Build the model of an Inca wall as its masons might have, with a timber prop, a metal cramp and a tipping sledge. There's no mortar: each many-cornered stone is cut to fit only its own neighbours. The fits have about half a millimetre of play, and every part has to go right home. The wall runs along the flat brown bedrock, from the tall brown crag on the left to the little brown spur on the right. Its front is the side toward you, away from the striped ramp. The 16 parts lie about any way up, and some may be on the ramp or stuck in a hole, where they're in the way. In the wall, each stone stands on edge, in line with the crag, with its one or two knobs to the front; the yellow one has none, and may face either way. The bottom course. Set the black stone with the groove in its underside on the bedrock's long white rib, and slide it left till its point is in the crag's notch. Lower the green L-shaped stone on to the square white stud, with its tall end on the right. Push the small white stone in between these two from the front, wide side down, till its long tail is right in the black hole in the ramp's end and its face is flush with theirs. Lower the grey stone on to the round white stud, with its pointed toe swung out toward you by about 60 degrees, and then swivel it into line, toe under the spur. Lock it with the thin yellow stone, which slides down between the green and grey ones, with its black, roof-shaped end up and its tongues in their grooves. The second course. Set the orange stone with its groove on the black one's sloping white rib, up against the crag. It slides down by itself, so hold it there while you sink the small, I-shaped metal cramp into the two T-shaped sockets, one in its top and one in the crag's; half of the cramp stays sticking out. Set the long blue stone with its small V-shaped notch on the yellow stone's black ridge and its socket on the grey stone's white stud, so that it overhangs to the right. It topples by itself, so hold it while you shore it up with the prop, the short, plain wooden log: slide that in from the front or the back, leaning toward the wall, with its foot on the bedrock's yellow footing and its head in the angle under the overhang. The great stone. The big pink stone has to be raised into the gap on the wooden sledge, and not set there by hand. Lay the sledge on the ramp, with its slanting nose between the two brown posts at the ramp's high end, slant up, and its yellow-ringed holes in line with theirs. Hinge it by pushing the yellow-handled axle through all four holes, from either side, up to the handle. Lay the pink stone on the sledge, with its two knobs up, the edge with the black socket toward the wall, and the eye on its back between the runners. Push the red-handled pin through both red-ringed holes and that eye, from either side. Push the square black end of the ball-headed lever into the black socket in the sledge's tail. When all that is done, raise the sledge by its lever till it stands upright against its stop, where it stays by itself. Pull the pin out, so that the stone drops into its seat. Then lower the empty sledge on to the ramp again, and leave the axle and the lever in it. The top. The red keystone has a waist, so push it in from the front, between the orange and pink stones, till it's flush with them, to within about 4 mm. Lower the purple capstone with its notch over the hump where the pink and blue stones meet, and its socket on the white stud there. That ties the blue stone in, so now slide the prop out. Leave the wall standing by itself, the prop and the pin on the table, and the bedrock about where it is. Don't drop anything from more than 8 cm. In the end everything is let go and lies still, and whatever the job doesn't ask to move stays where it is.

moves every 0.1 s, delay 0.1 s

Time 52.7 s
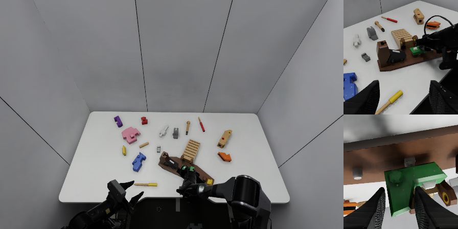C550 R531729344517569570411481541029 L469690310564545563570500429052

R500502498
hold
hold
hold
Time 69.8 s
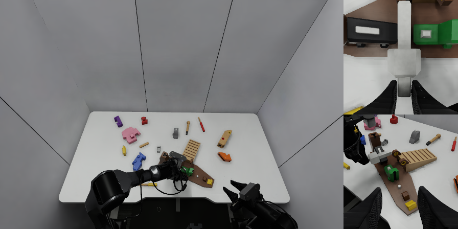C550 R563689311447545572580500560036 L508725335511596524590500457014

L499524497
L499521497
L498519497
L498520497
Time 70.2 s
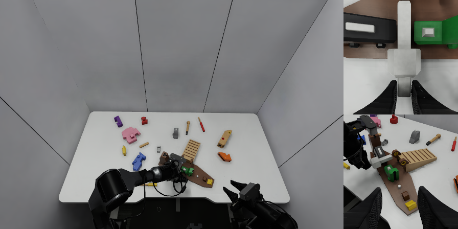C550 R563689311447545572580500560036 L509730335512596525590500457014

L497520497
L497520497
L497519497
L497517497
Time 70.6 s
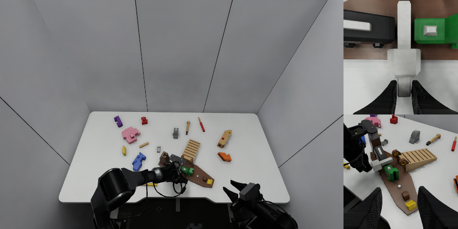C550 R563689311447545572580500560036 L509733335512596525590500457014

L497514497
L496512497
L496511496
L496511496
